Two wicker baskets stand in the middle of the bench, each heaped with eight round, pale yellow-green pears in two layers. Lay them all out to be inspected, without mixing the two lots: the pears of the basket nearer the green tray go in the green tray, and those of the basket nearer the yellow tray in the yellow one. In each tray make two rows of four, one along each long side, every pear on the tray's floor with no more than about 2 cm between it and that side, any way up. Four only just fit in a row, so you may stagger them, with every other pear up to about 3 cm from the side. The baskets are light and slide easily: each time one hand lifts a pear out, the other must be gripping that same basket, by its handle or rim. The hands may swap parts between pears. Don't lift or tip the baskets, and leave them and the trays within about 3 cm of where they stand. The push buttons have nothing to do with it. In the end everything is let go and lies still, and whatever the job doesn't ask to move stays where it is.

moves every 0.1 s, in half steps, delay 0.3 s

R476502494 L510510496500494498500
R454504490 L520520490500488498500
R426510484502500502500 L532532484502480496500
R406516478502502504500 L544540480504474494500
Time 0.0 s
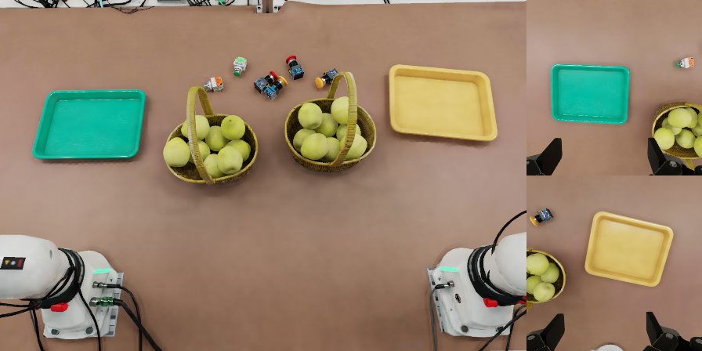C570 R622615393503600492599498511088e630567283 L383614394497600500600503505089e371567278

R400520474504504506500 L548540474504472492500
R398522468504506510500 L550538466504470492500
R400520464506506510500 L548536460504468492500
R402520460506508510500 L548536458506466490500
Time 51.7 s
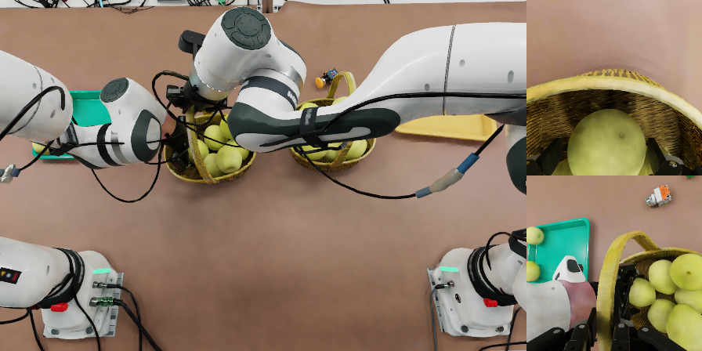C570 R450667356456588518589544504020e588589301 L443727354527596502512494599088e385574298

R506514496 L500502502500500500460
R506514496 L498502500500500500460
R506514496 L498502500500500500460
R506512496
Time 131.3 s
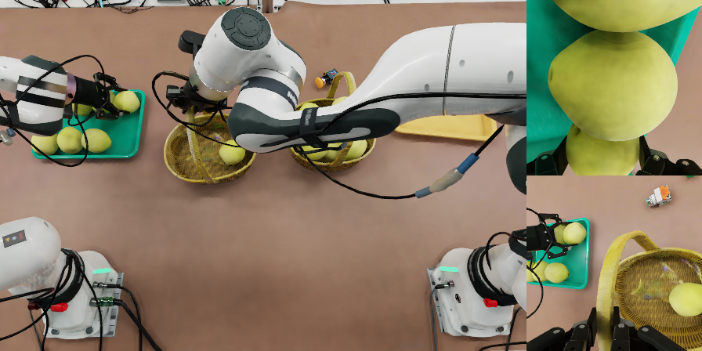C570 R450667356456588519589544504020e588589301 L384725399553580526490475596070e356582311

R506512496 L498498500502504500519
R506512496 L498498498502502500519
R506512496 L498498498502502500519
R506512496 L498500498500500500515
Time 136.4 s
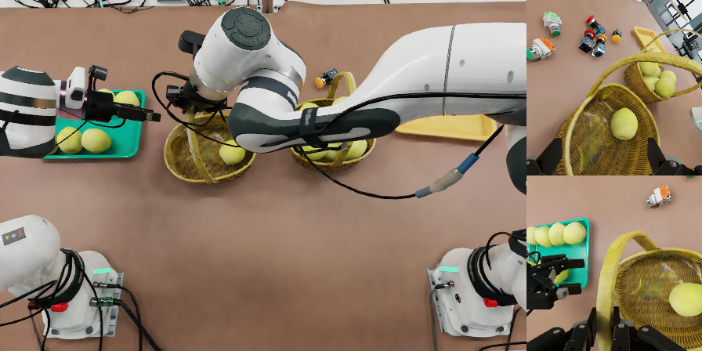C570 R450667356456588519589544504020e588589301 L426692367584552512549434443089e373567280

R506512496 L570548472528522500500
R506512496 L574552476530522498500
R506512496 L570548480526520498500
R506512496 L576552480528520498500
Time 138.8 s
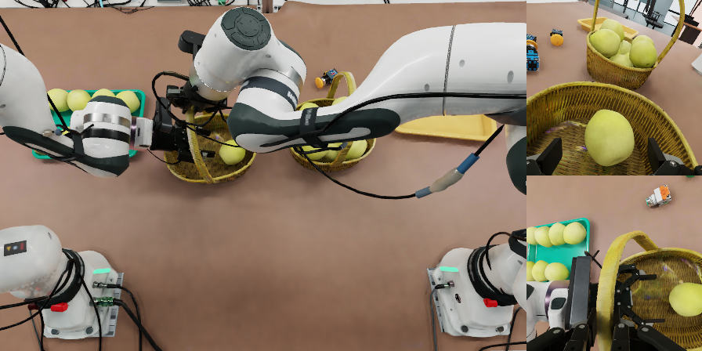C570 R450667356456588519589544504020e588589301 L460712357590544509524469408089e371578307

R506512496 L504504500
R506512496
R506512496
R506512496
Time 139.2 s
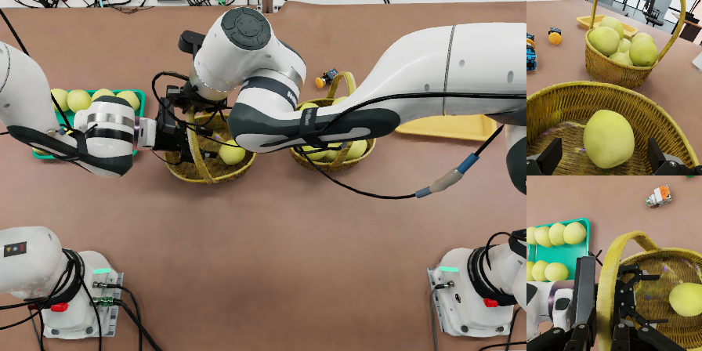C570 R450667356456588519589544504020e588589301 L462713356589545508524470408089e372578308

R506512496 L496498502
R506512496 L496498502
R506512496 L496498502
R506512496 L496498502
R506512496
R506512496
R506512496
R506512496
R506512496
R506512496
R506512496
R506512496
R506512496
R506512496
R506512496 L514510498
R506512496 L530522498
R506512496 L548536498
R506512496 L562550498
R506512496 L568562498
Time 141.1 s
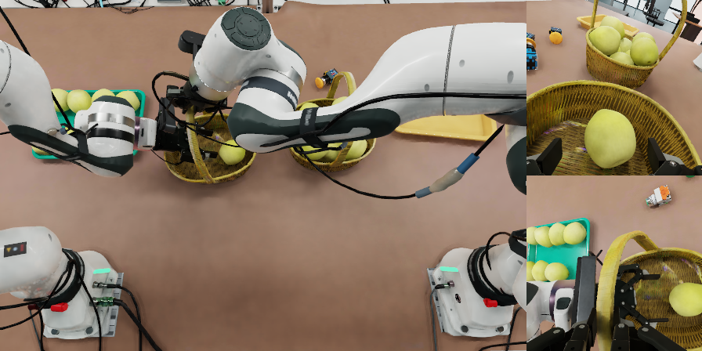C570 R450667356456588519589544504020e588589301 L462713357589545509524470408089e372579309

R506512496 L568568498
R506512496 L558564500
R506512496 L548560502
R506512496 L532544502e526538538
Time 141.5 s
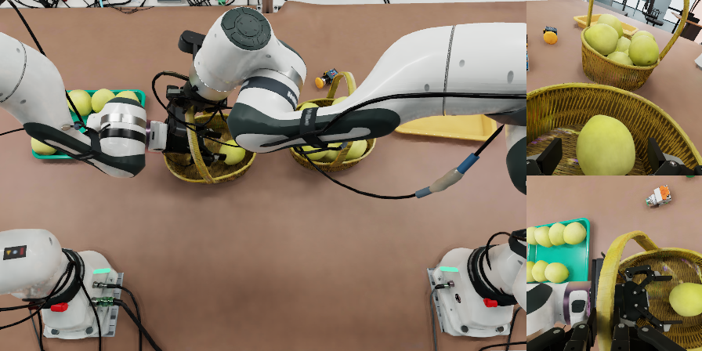C570 R450667356456588519589544504020e588589301 L469717356589544509524471407089e373582314

R506512496 L520532504e522524522
R506512496 L512522502
R506512496 L510512500
R506512496 L508510498
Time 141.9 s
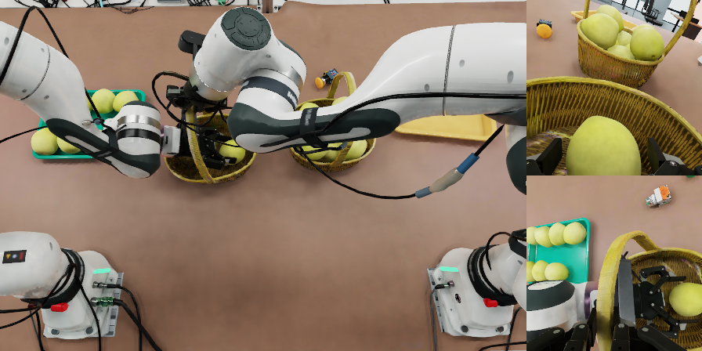C570 R450667356456588519589544504020e588589301 L475723356589544508523470408089e376588320

R506512496 L506510496
R506512496 L506510496498500500460
R506512496 L504508496500500500460
R506512496 L504508500500500500460
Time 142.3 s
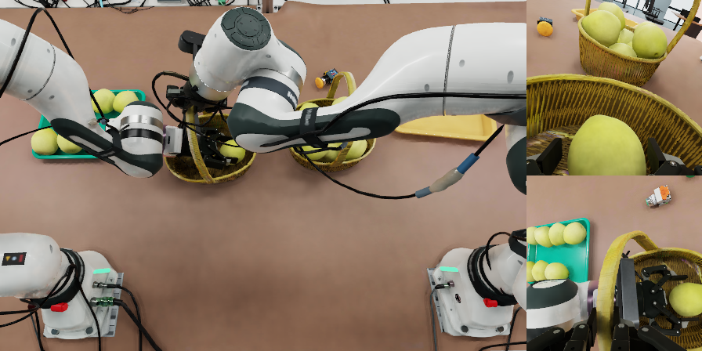C570 R450667356456588519589544504020e588589301 L475724357589544509524470408089e377589321

R506512496 L502506502500500500460
R506512496 L500504500500500500460
R506512496 L500504500500500500460
R506512496 L500502500500500500460
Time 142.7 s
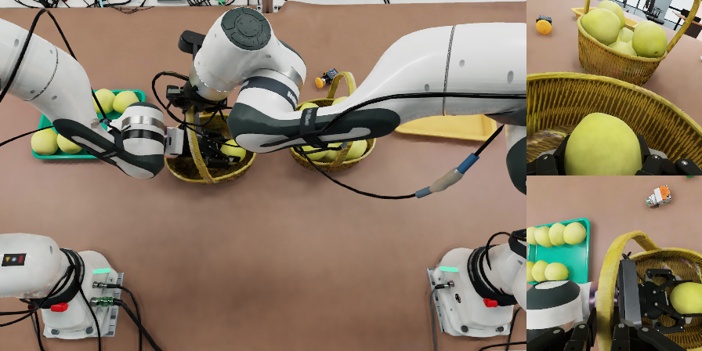C570 R450667356456588519589544504020e588589301 L476724356589544509524470408069e378589321

R506512496
R506512496
R506512496
R506512496
R506512496 L484486500
R506512496 L468470500
R506512496 L446450498
R506512496 L426430496
R506512496 L404412486
R506512496 L392398472
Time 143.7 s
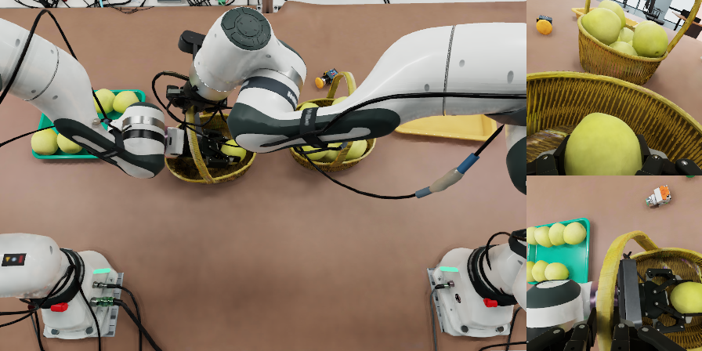C570 R450667356456588519589544504020e588589301 L476724357589544509524470408069e377589321

R506512496 L388404454496502504490e494396346
R506512496 L388416438494502508490
R506512496 L402432434494504510490
R506512496 L402440434492502510490
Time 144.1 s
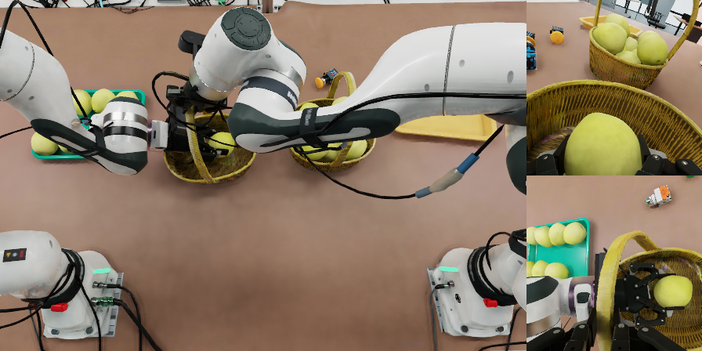C570 R450667356456588519589544504020e588589301 L466717360590543511525471408069e374583315

R506512496 L398446438492502510490
R506512496 L390448440492500510490
R506512496 L412458450492500508490
R506512496 L410456454490500512490
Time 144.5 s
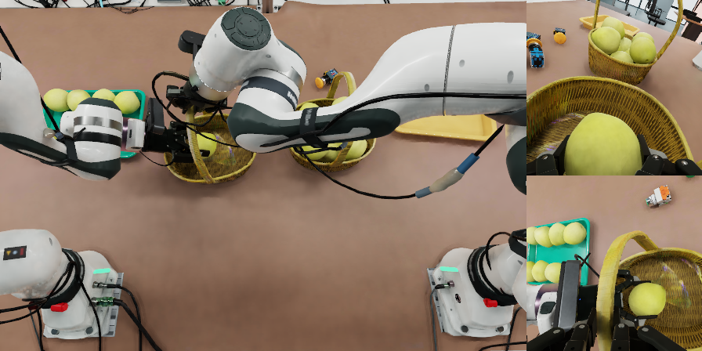C570 R450667356456588519589544504020e588589301 L454710355588546510525471408069e373574300

R506512496 L408456456490500514490
R506512496 L396454458488498516490
R506512496 L414458464490498514490
R506512496 L410458472490496518490
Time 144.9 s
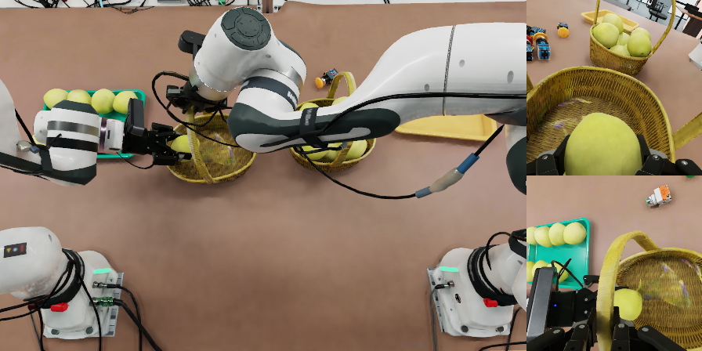C570 R450667356456588519589544504020e588589301 L442707351587549509526470408069e374570289

R506512496 L408460480488496522490
R506512496 L398458488484494526490
R506512496 L418464486488494520490
R506512496 L422466502486492522490
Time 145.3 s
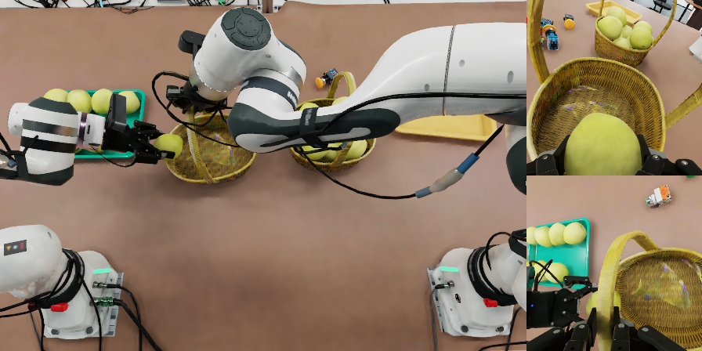C570 R450667356456588519589544504020e588589301 L431703350583555507529469409069e374567279

R506512496 L424470514484492528490
R506512496 L420472526482492532490
R506512496 L414480544482490538490
R506512496 L412490550482488540490
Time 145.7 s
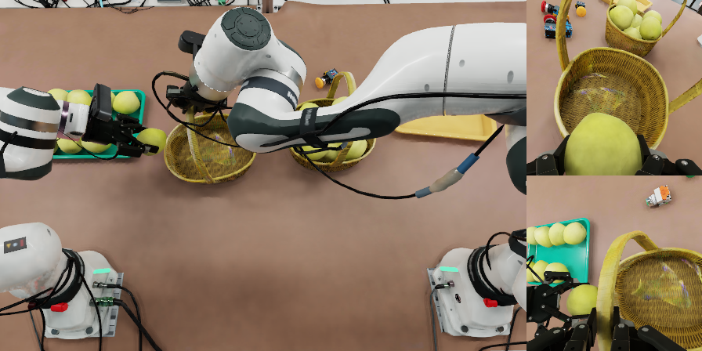C570 R450667356456588519589544504020e588589301 L421699353578563506533467411069e376566272

R506512496 L424496540484488536490
R506512496 L426516532482488538490
R506512496 L422536526482488540490
R506512496 L432540520482488534490
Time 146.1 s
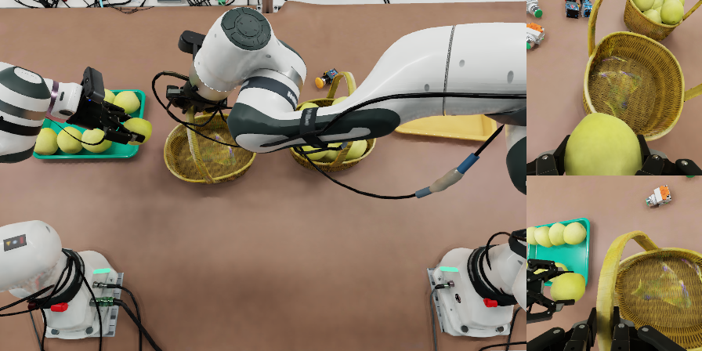C570 R450667356456588519589544504020e588589301 L410697360566575504541467415069e376566271

R506512496 L432552518482488532490
R506512496 L430562512482486534490
R506512496 L430564510484486532490
R506512496 L440562506486488528490
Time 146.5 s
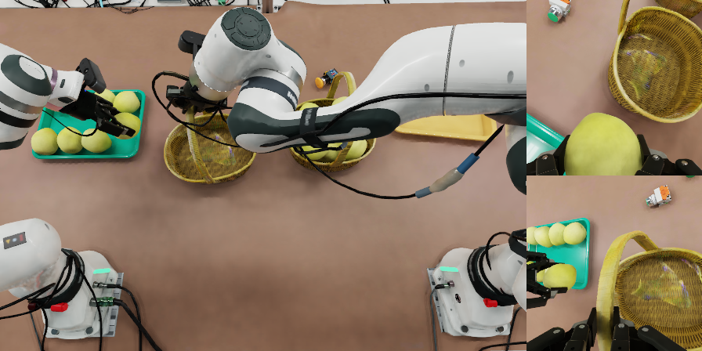C570 R450667356456588519589544504020e588589301 L402700364554584502550471418069e376566273

R506512496 L450554502488490524490
R506512496 L456544500490490520490
R506512496 L462534498492492518490
R506512496 L470524498494492514490
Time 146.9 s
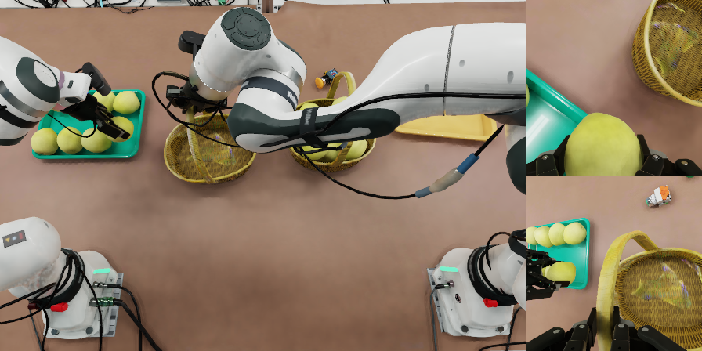C570 R450667356456588519589544504020e588589301 L393709366541591499557474422069e372567280

R506512496 L474520496494494512490
R506512496 L478516496496494510490
R506512496 L480516496496494510490
R506512496 L480518496496494510490
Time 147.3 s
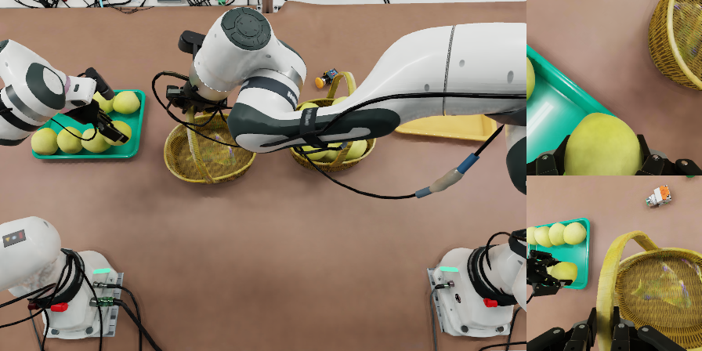C570 R450667356456588519589544504020e588589301 L389716366534594497561476425069e370569286

R506512496 L480520496496494510490
R506512496 L482518494496494508490
R506512496 L484512494496496506490
R506512496 L486506494496496506490
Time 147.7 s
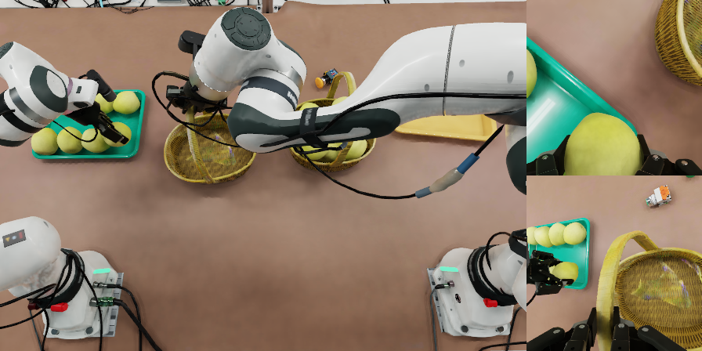C570 R450667356456588519589544504020e588589301 L387718366532595497562477425069e368569288

R506512496 L486500496498496506490
R506512496 L486498498498496506490
R506512496 L486496498498496506490
R506512496 L486496496498496506490
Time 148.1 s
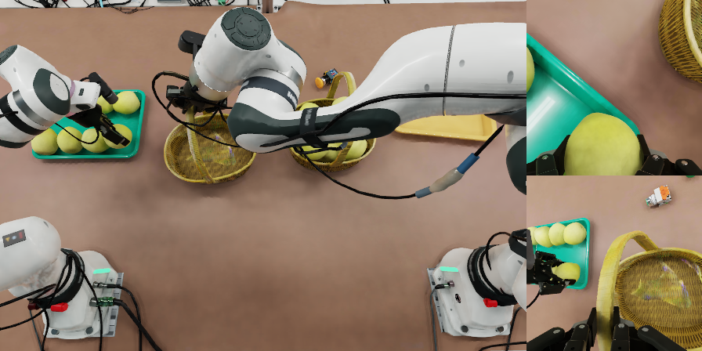C570 R450667356456588519589544504020e588589301 L387720366531595496563477426069e367570290

R506512496 L488496496498496506490
R506512496 L492496496
R506512496 L494496496
R506512496 L498496498
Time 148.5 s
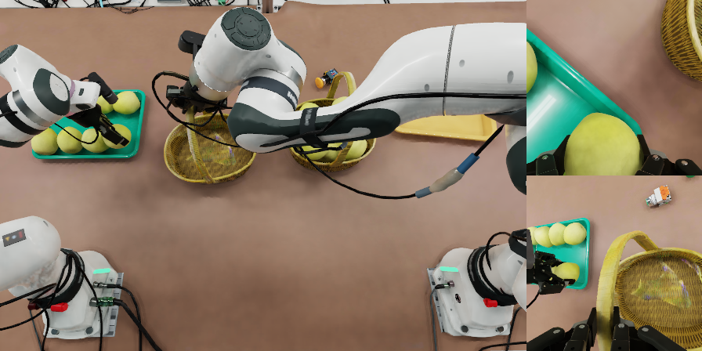C570 R450667356456588519589544504020e588589301 L386720366530595496563477426069e367570290

R506512496 L498496498
R506512496 L498496498
R506512496 L498496496
R506512496 L498496496
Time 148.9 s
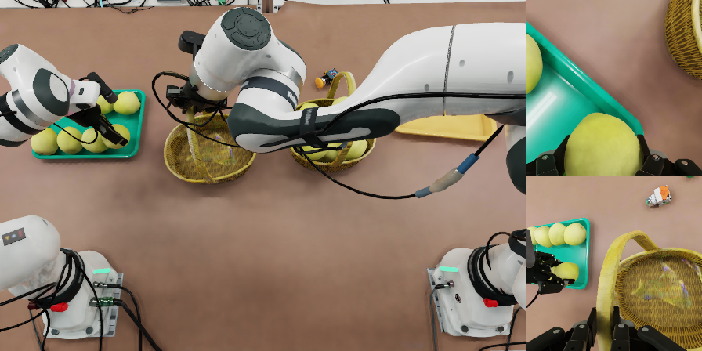C570 R450667356456588519589544504020e588589301 L386720366529596496565477427069e367570290

R506512496 L498496496
R506512496 L498496496
R506512496 L498496496
R506512496 L498498496
R506512496 L498498494
R506512496 L500500494
R506512496 L500500494
R506512496
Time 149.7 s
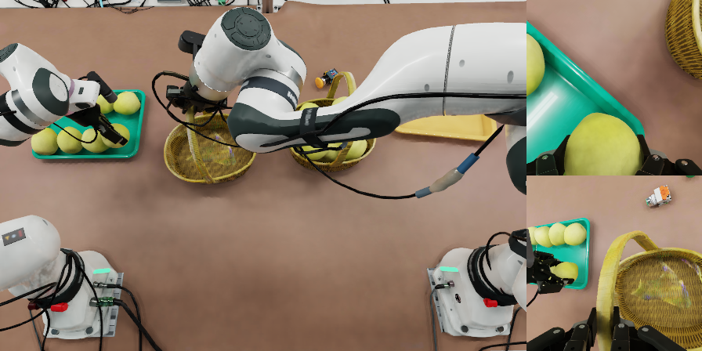C570 R450667356456588519589544504020e588589301 L385720367529596496565478427069e367570290

R506512496
R506512496
R506512496
R506512496
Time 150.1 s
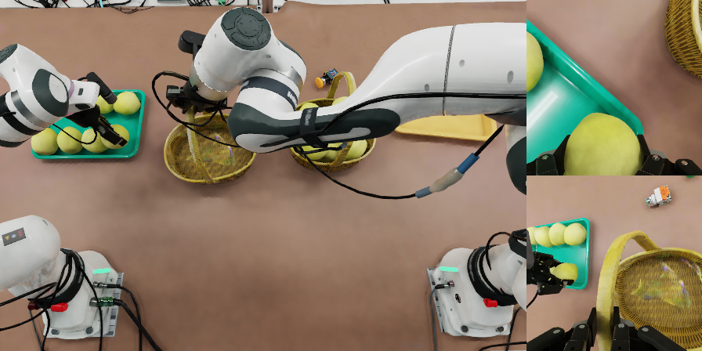C570 R450667356456588519589544504020e588589301 L385720366528596496565478427069e368570289

R506512496498498496540 L502514502
R506512496498498496540 L504526504
R506512496498498496540 L504538504
R502504500500498498540 L504548506
R500490504500498500540 L506552508
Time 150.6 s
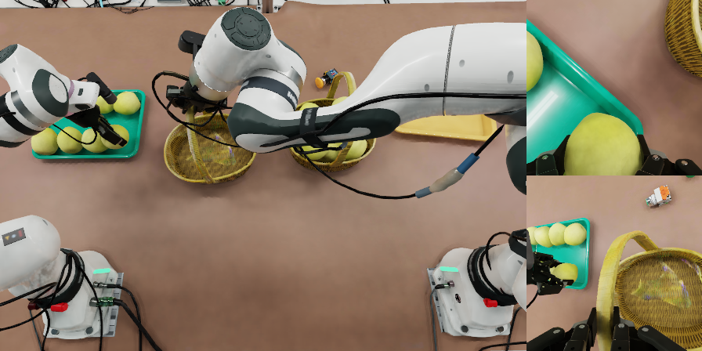C570 R450667356456588518590544504025e588589301 L385720365528596496565478427069e368570289

R498482504502498500534 L508554508
R508460500500502502522 L510546510
R518442494498506504510 L510536510
R534422488494512506500 L508528512
